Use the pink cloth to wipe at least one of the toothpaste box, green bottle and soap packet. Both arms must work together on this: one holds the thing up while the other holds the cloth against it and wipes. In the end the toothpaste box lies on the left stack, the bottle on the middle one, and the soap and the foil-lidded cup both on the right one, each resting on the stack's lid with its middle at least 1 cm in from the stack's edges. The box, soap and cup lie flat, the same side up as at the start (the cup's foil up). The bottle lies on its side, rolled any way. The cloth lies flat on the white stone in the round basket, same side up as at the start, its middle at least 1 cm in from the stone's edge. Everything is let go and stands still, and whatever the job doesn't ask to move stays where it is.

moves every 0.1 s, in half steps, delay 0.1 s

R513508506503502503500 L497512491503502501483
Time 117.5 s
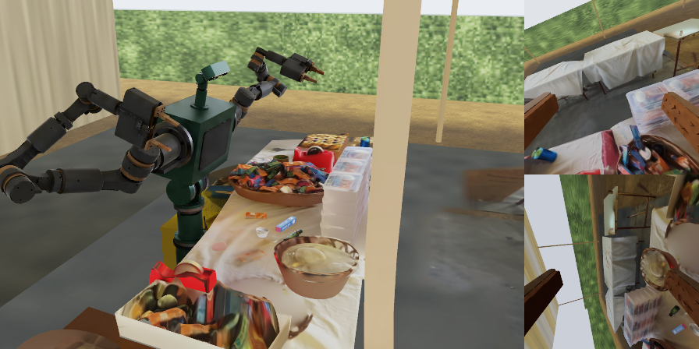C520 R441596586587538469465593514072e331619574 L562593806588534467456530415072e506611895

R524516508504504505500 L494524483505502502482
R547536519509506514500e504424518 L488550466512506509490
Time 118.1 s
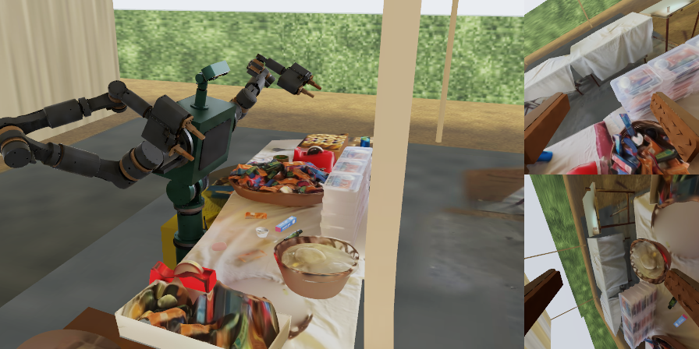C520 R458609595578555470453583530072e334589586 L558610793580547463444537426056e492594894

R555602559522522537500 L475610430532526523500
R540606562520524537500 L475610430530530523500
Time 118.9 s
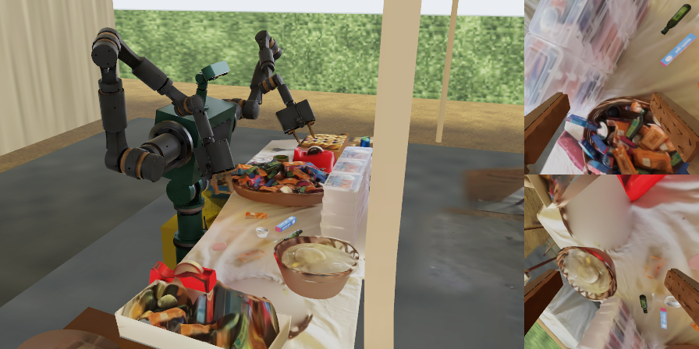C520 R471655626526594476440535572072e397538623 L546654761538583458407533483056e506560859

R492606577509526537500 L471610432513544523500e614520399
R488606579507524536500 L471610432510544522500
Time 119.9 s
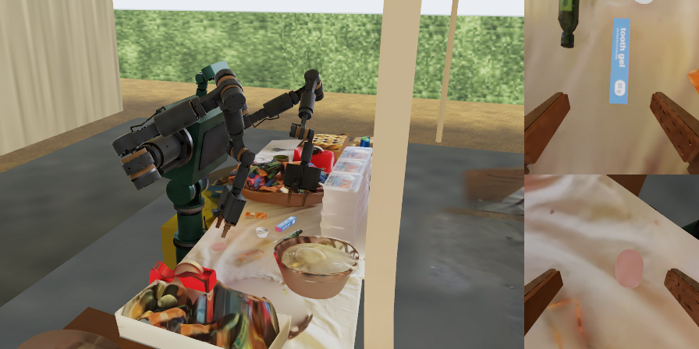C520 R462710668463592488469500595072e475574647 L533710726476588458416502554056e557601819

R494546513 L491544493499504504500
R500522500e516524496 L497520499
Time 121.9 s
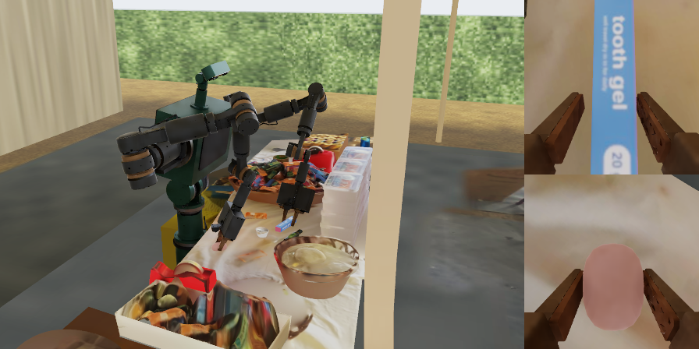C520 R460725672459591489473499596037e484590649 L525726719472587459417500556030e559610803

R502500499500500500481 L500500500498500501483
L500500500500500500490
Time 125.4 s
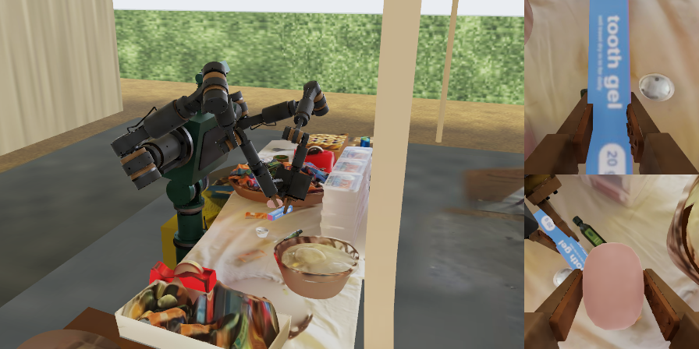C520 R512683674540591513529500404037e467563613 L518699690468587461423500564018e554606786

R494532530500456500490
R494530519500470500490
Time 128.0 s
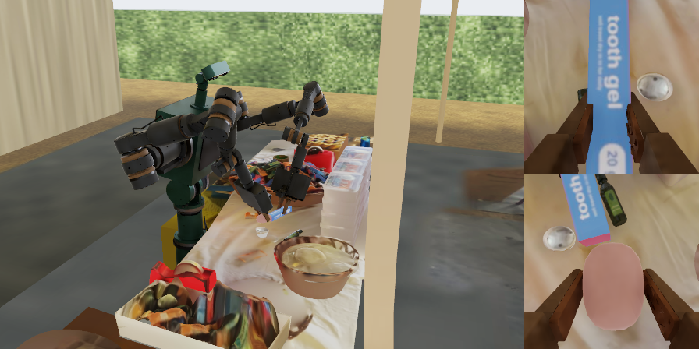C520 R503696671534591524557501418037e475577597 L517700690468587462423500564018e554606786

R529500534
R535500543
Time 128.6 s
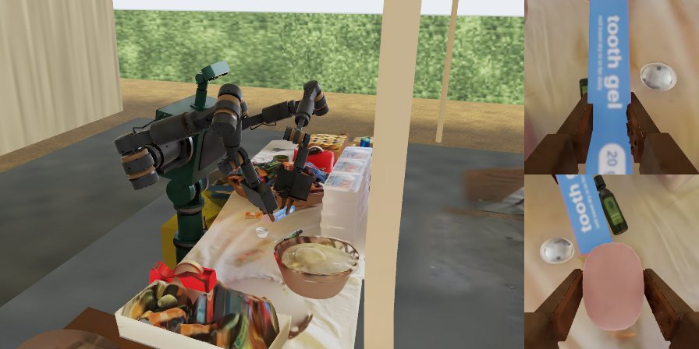C520 R507698675533592522555500416037e476576605 L520701692470588464423500564018e554606787

R493494488 L496496495
R490492484 L496496495
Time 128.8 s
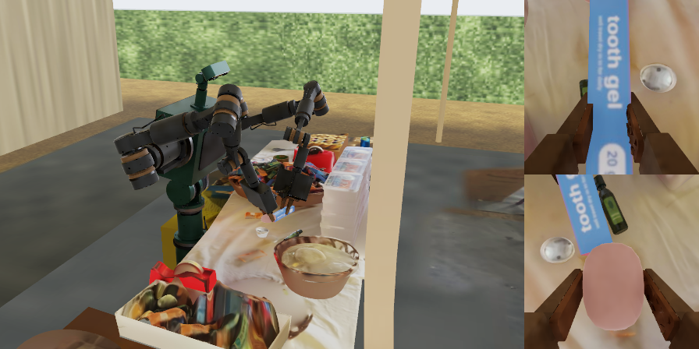C520 R506697674533591523555501416037e476576604 L520701692469588463423500564018e554606787

R489494483 L496496495
R491496488 L497498497
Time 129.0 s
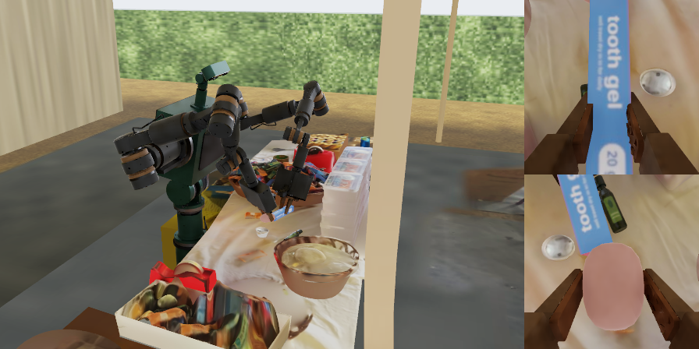C520 R505696673534591524556501417037e475576602 L519700690469587462423500564018e554606787

R497498497
hold
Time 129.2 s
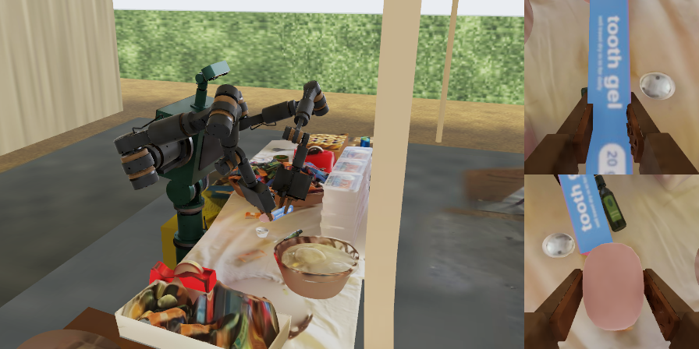C520 R505696673534591524556501417037e475576600 L519699690469587462423501564018e554606787

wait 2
R500486500
R496472501
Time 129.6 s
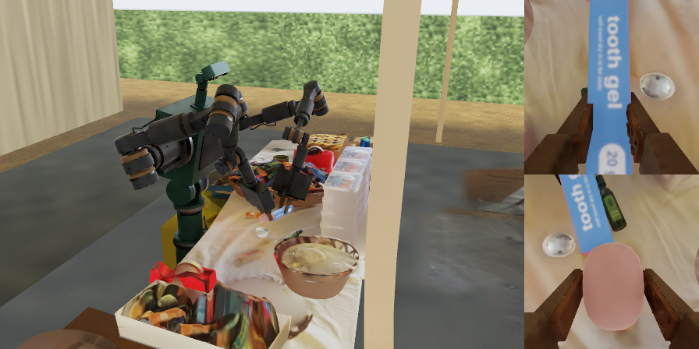C520 R505696673534591524556501417037e474575601 L519699690469587462423501564018e554606787

R517476524507500491490
R536488547516500486490
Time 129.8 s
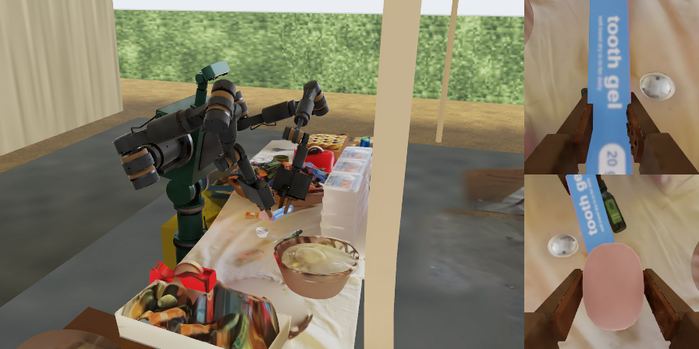C520 R505692674535590525556501417037e473574600 L519699690469587462423501564018e554606786

R531504544516500490490
R525510534512500491490
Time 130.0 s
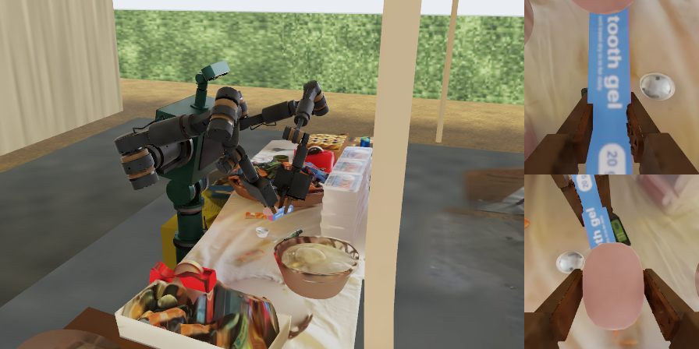C520 R509692679540587530557503418037e476579598 L519699690469587462423501564018e554606786

R517514524510500492490
R512516517507500495490
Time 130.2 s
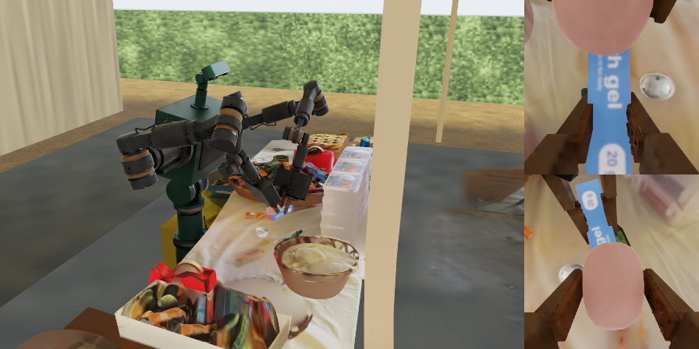C520 R511693682543584534557504418037e479584596 L519699690469587462423501564018e554606786

R505512509
R501504502
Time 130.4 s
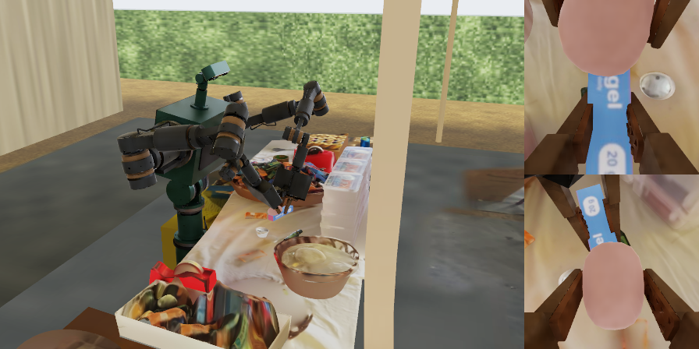C520 R513694683544583535557505418037e481588595 L519700690469587462423500564018e554606786

hold
hold
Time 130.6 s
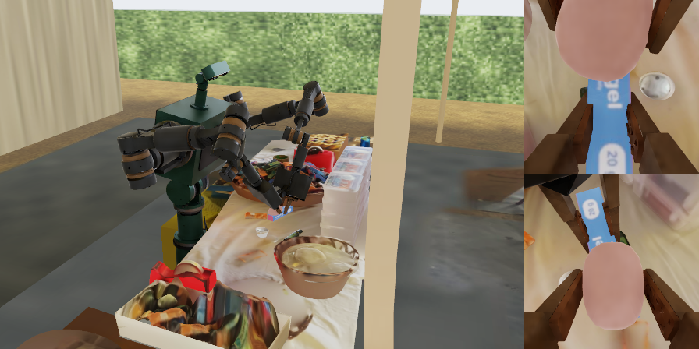C520 R513694684544582536557505418037e481588595 L518700690468587462423500564018e554606786

hold
R493502492495500504490
R485502482492500507490
R476502470485500512490
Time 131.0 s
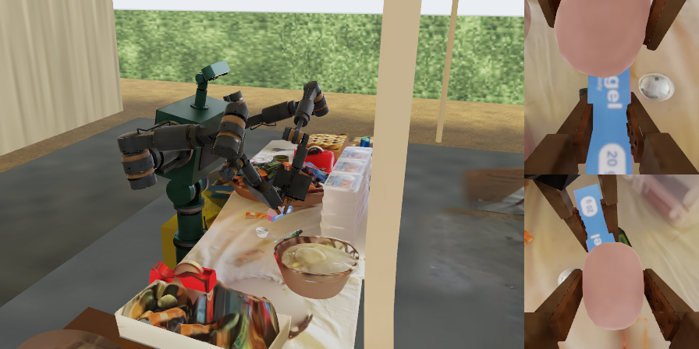C520 R512694682542584534556505417037e480586596 L518700690468587462423500564018e554606786

R472504463480500516490
R478502470486500509490
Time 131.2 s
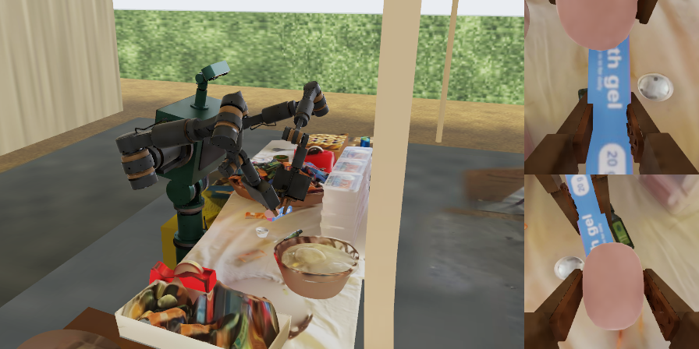C520 R509695679537588529556503417037e478580600 L518700690468587462423500564018e554606786

R483500476492500503490
R489500487
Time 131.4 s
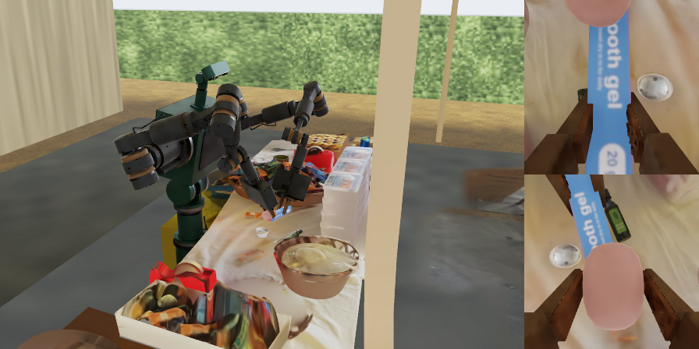C520 R507695676535590525556501417037e476576603 L517700690468587462423500564018e554606786

R497500497
hold
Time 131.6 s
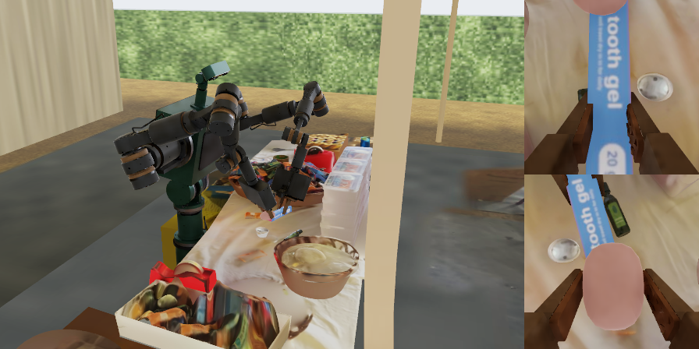C520 R506695675535591524556500417037e475575603 L517700690468587462423500564018e554606786

hold
R507500508502500499490
R515500518506500498490
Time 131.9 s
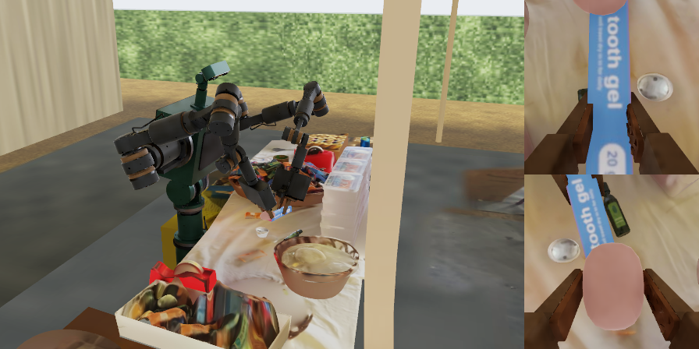C520 R506695675535591524556500417037e475575603 L517700690468587462423500564018e554606786

R524498530512500491490
R528496537518500485490
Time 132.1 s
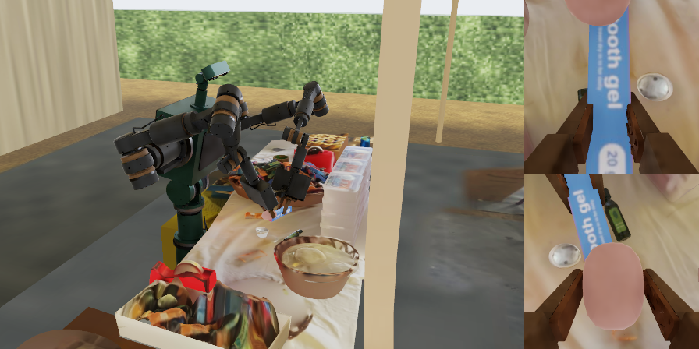C520 R508695678536589527557501418037e477578602 L517700690468587462423500564018e554606786

R524498530517500488490
R517500524512500491490
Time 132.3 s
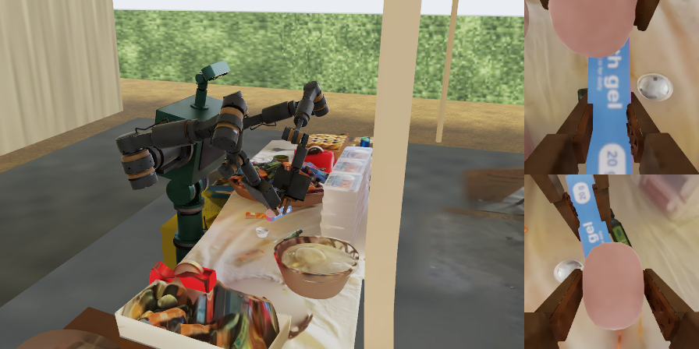C520 R511694681542585532557503418037e479584598 L517700690468587462423500564018e554606786

R501500504502500499490
R486504484493500509490
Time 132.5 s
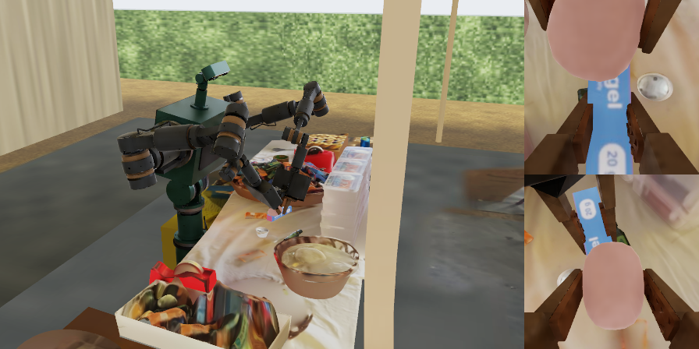C520 R512694683543583535557505418037e481587596 L517700690468587462423500564018e554606786

R476504470485500512490
R473504465481500513490
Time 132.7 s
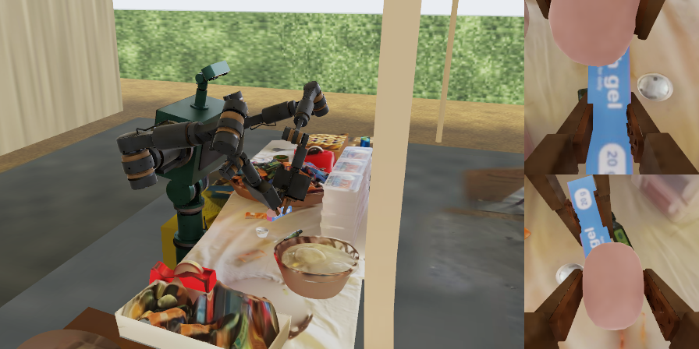C520 R511695681540586532556504417037e479583598 L517700690468587462423500564018e554606786

R476502470486500509490
R483500476493500505490
